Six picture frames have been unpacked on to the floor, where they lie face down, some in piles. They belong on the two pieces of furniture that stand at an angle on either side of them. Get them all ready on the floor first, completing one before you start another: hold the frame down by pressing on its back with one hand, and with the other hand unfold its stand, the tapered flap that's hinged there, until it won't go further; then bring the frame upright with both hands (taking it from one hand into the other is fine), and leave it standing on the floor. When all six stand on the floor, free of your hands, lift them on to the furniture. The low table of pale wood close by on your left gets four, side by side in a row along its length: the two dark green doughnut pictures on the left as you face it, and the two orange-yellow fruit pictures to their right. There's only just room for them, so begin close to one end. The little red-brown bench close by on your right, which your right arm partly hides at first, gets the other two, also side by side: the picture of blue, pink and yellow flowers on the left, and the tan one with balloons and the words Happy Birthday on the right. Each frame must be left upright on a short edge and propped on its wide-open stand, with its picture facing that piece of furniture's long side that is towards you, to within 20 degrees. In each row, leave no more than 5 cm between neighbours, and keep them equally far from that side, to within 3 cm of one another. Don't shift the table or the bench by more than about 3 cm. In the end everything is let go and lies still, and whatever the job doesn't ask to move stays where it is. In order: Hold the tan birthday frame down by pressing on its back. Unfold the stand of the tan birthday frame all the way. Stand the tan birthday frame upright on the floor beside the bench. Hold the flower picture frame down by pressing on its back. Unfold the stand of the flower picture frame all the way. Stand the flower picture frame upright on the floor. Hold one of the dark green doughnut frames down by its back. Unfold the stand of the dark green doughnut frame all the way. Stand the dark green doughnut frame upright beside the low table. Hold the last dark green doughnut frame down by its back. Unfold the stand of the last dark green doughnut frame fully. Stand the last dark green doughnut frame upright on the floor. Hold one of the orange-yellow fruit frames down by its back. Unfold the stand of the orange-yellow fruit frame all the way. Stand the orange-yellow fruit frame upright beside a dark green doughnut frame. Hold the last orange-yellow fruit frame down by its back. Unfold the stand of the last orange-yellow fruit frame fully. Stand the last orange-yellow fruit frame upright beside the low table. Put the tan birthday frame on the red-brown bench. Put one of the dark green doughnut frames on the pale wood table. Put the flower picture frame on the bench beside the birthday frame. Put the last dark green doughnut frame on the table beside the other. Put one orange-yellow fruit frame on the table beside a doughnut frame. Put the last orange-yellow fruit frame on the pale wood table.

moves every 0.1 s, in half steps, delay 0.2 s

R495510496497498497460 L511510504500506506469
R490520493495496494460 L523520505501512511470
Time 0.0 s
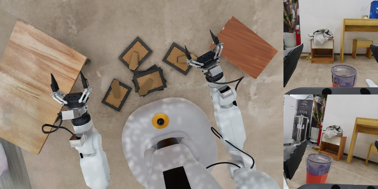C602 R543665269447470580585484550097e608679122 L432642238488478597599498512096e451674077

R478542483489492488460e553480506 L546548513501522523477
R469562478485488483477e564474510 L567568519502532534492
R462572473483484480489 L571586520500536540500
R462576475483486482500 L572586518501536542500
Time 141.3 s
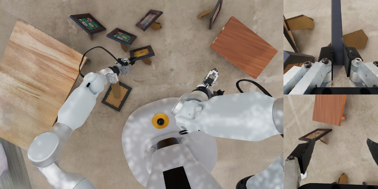C602 R571695230547580536469554421077e578560229 L486753248564566539524531408013e412636165

L495504503
L496504501
L496504501
L496504501
L496504501
L496502499
L498502499
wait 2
R489508496497508501469 L499502497500500500540
R478514491496514505469 L499500497500500500540
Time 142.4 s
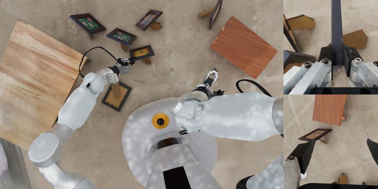C602 R571695230547580536469554421077e577560229 L486753248564566540525532408013e412637164

R458528487495524509476 L501496498500500500540
R445538481494534511492 L503490499500500500531
R433546481494538513500 L501466490501500498517
R431550478491540514500e496562526 L496448480501500498509
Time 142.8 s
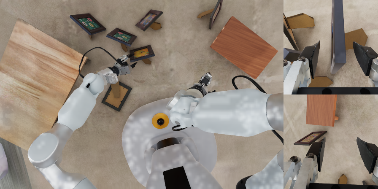C602 R565698227548583527456550425047e576563230 L485753248563566540525532408054e411637163

R428556477491544514500e503572530 L493438475
R422562473489548515500 L498436472
R419568472488550517500 L492450466496492501500
R417570472490552518500 L485468460489484501500
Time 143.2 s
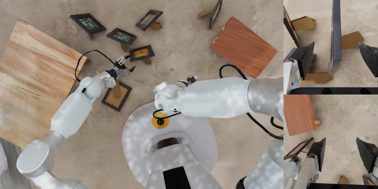C602 R551708222545589508431540440047e573574234 L483744244563566541526532409067e405631158

R417572472489552515500e512596521 L482490452484474499500e473490445
R417572470489552515500e519606519 L473508452480466502500e478498443
R419574466486554517500 L473522445477460501500
R419574466486552517500 L477526447477460501500
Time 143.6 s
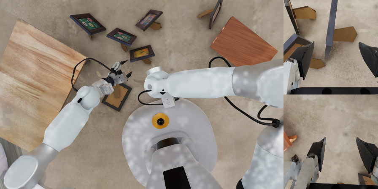C602 R534722217533594488409527467047e573589238 L476741236554572544540524411067e400626149

R419574470488552517500 L476532448476460503500
R422574469488554517500e527602496 L476536450476458503500
R424574470487554515500e530606491 L476538448477458501500
R421574465484554516500 L476540448477458501500
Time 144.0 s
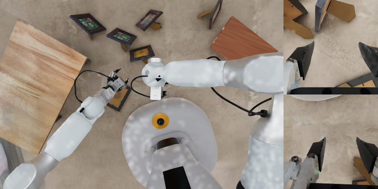C602 R517736211512595472401513502047e576606239 L468748226537582544565511425067e397627141

R420574466486552517500 L474542450476458503500
R424574468487552515500 L475540452476458503500
R427574466487552515500 L473540452476458503500
R425574466487554515500e526608458 L475540452476458503500
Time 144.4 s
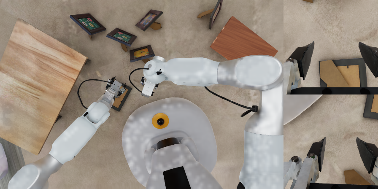C602 R500750206488593464408503539047e580625236 L461758215520590538586502449067e398631137

R427572464486554517500e525612449 L471542451475456505500
R424572461484554516500 L469542452475456505500
R432572462485550514500 L468538454476458503500
R432568464487546515500 L467536458478460504500
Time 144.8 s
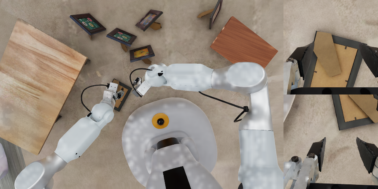C602 R483764201463587467429496570047e583644228 L454766204507597524598498479067e400636136

R455550469489534509500 L476526471484472503500
R472534474492522506500e503552457 L486516483491482501500
R487516489497510503500e504530474 L495506496497490501500
R498508493 Le501498509
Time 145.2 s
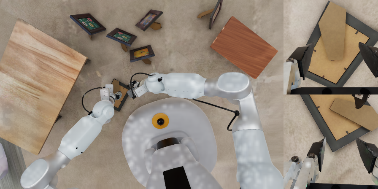C602 R471774196447581474452496587047e583658219 L448773195500599511600500503067e401640136

L505500506e501496511
L503498505
R503504499 L503498503
L503500503
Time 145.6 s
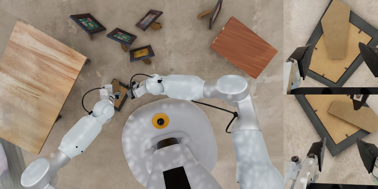C602 R469776195445580475454496589047e583661216 L448774195499600510600501506067e401640137

L503500503
hold
hold
hold
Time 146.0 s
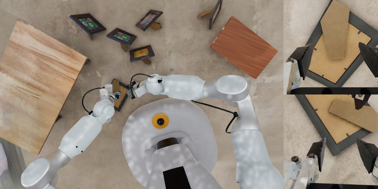C602 R470776195446580475454497589047e583662216 L448774195499599510600500506067e402640137

R492510498 L501512504
R483520495 L499526508498500499500
R471540491 L496548513
R466554487 L493566515498502499500
R478552489 L491560508
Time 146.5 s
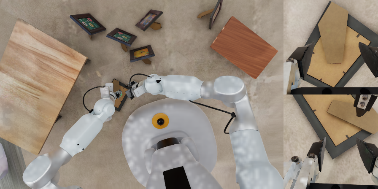C602 R467779195445580475454496589047e580663214 L449777197500599510600499506067e403642139

R492544493 L489548501
R500532500e489520476 L492532498
R504522501e496516480 L497522495e507502517
R503512499 L496512492e502496513
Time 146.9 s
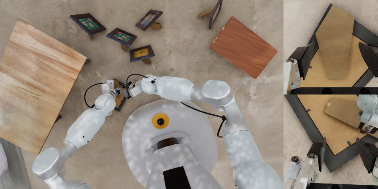C602 R463787194445580475454496589047e573668210 L448787199501600510600499505067e407647144

R506510500 L495508490
R508510501 L497506491
R511512499 L497506491
R513512500 L495508488
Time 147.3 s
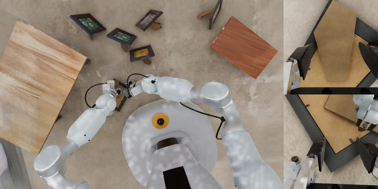C602 R463790193445580475454497589047e572670207 L448789198501600510600499505067e408648145

R515514500 L495508488
R513514500 L495508488
R515512500 L495508488
R515512500 L495508488
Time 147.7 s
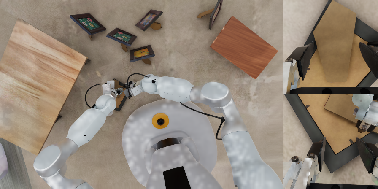C602 R463790193444579474454496589047e572670207 L448789198501599510600499505068e408648145

R515514500 L495508488
R515514500 L495508488
R515512500 L495508488
R515512500 L495506488
R515512500 L495506488
R515512500 L495508488
R515514500 L495508488
R515514500 L495508488
R515512500 L495508488
R515512500 L495508488
R515512500 L495502490
R515512500 L494498494
R515514500 L494498494
R515514500 L495496496
R515512500
R515512500
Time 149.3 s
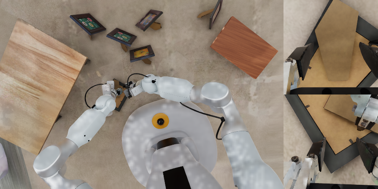C602 R463790193444579474454496589047e572670207 L448789197501600510600499505068e408647145

R515512500
R515512500
R515514500
R515514500
R515512500
R515512500
R515514500
R515514500
R515512500
R515512500
R515514500
R515514500 L500500500500500500460
R515512500 L500500500500500500460
R515512500 L500500500500500500460
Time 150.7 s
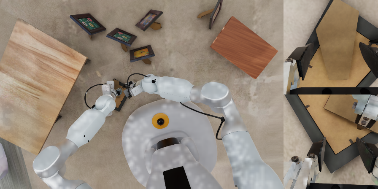C602 R463790193444579474454496589047e572670207 L448789197500600509600499505063e408647145

R515514500 L499500502500500500460
R515514500 L499500502500500500460
R515512500 L500500500500500500460
R515512500 L500498500503500499490
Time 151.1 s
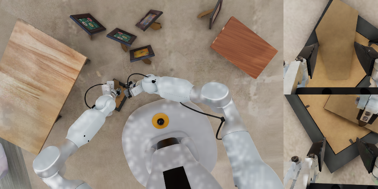C602 R463790193444579474454496589047e572670207 L448789197500600509600499505053e407647145

R515514500 L500494500506500500490
R515514500 L500486500515498500490
R515512500 L501480498521498500490
R515514500 L501478496523500501490
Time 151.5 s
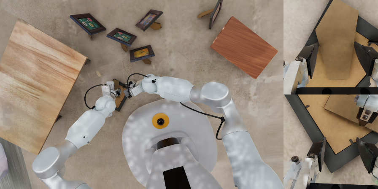C602 R463790193444579475454496589047e572670207 L448788197500599513600499505053e407647143

R515514500 L502476494523500501490
R516514501 L502476492523500501490
R516512501 L503478490523500501490
R516512501 L503478490523500501490
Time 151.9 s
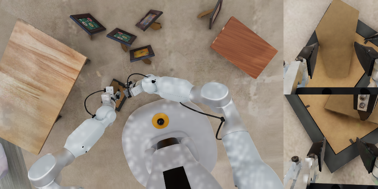C602 R463790193444579475454496589046e572670207 L447784196499596529600499506053e403644136

R516514501 L504478489523500501490
R516514501 L502480488523500501490
R516514501 L502482488523500501490
R517514499 L503486490515500500490
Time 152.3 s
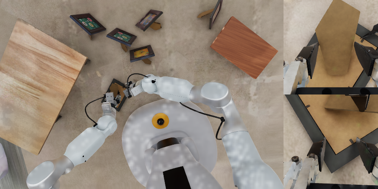C602 R463790193444579475454496589046e572670207 L448780194498590544600499505053e402643129

R516514501 L502490492509500499490
R516512501 L501494496
R516512501
R516514501
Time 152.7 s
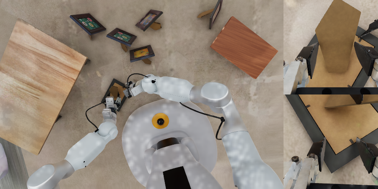C602 R463790193444579475454496589046e572670207 L448778192498585553600499505053e401643126

R516514501
R516514501
R516514501
R516514501
R516514501
R516512501
R516512501
R516514501
R516514501
R516514501
R516512501 L501500503500500500517
R516512501 L501500503500500500517
R516514501 L501500503500500500515
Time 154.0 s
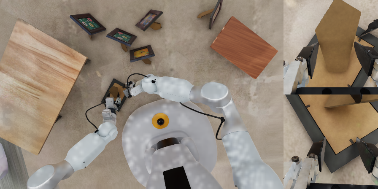C602 R463790193444579475454496589046e572670207 L448777192498585553600498505053e401643125

R516514501 L501502498500500500506
R516512501
R516514501
R516514501
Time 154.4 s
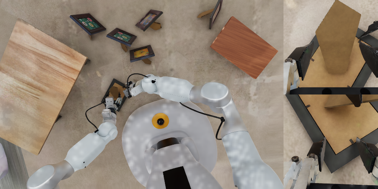C602 R463790193444579475454496589046e572670207 L448777193498584554600498506068e401643125

R516512501
R516512501 L499506496496500501500
R516514501 L500512494493500502500
R516514501 L499522491485500500500
R516512501 L498532487477500499500
R516512501 L494534492477500499500
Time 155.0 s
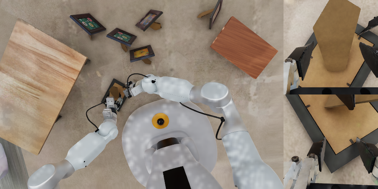C602 R463790193444579475454496589046e572670207 L448779191499587549600499505068e402644126

R516514501 L497532495477500499500
R516514501 L495524496483500501500
R516512501 L496514505492500499500
R516512501 L497506503
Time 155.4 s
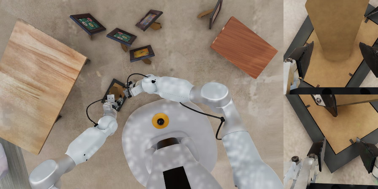C602 R463790193444579475454496589046e572670207 L448786187500594533600499505069e403645130

R516514501 L494500505
R516514501 L497498503
R516512501 L497498503
R516512501 L499498504
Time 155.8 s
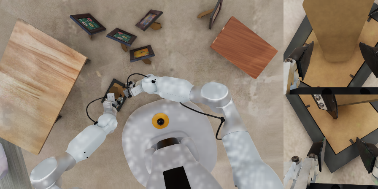C602 R463790193444579475454496589046e572670207 L448788187500595531600499505069e403646132

R516514501
R516514501
R516512501
R516512501
R516514501
R516514501
R516512501
R516512501
R516514501 L500500500500500500460
R516514501 L500500500500500500460
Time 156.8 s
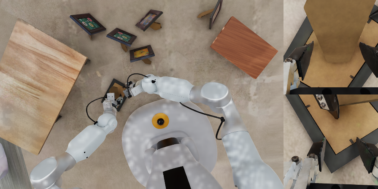C602 R463790193444579475454496589046e572670207 L448788188500595531600499505068e403646132

R516512501 L500500500500500500460
R516512501 L498500499500500500460
R516514501 L498500499500500500460
R516514501 L498500499500500500460
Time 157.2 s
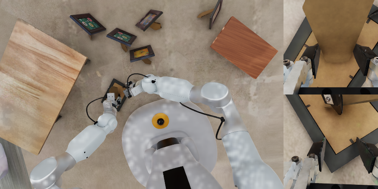C602 R463790193444579475454496589046e572670207 L448788188500595531600498505046e403646132

R516512501
R516512501
R516514501
R516514501 L498500499504500501490
R516514501 L498498499512500502490
R516514501 L498496499520500502490
R516512501 L499494497523500501490
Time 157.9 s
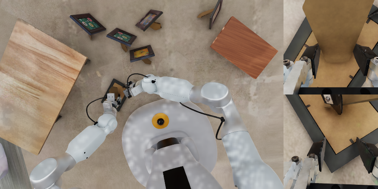C602 R463790193444579475454496589046e572670207 L448787188500594533600498505046e403646131

R516512501 L499494497523498501490
R520504502 L499494497520498502490
R522496505 L499494497518500502490
R525464514e545488516 L501498498513500500490
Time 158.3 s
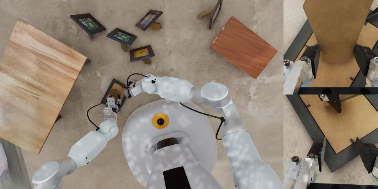C602 R463789193444579475454496589046e573670207 L448786187499588547600499505046e403647127

R527432521e563478526
R523414528506500506500 L506484508498496499490
R523416528513498511500 L508464521496492499490
R534426525523496514500 L512432550497482495490
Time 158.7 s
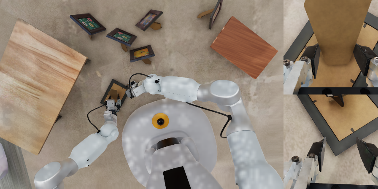C602 R468782195446580475454496589046e582667210 L447786187497585552600499506046e404647125

R540430525530494518500 L516412564495476494490
R550432522535494522500 L520406576495472494490e492484499
R552432521539494523500 L521410580496470492490e498494506
R552434514543492524500 L520418582494466492490
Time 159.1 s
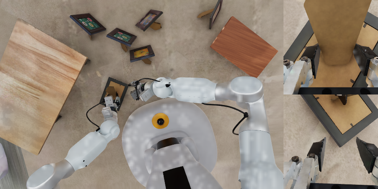C602 R474767201437577489453474585046e597660214 L446774194490588546598500520046e401643126

R550438514546492527500e588476475 L517424585494466494490
R544450514546492527500e573488469 L521432593494464494490
R538464512544492527500 L515442591494464494490
R522470517544492527500 L513454590494464494490
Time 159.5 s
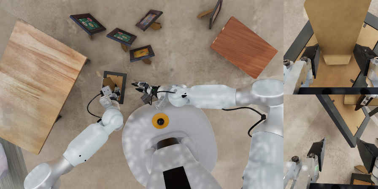C602 R482753207423563509458439567046e614655212 L448759208483592536589499545046e402644132

R514478523545494525500 L508460588491462495490e540534565
R502484528545494525500 L508470587491464495490e545534569
R495486530543492524500 L508476582493464496490
R493492523531494516500 L502486559494472498490
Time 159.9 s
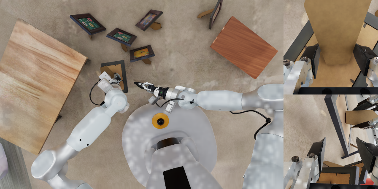C602 R484744212411540522471412538046e619655208 L450750224478595523574501567046e409649145

R495498517520498509500e489518488 L501490542498484499490
R496498507509500505500e497512491 L501498517498492499490
L502500507e501494511
L503498503e498492508
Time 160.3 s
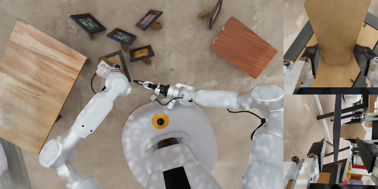C602 R483742217407525526479404518046e617659206 L451748234476596516562503578046e415652154

L503498505
L503500503
L504500501
L504500501
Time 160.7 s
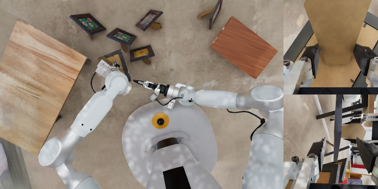C602 R483742217407524526480404518046e616660206 L451748235476596515561503579046e415651156

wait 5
R491504501
R480506502
R460510506497500501500
R448514511
R446512512
R450512512
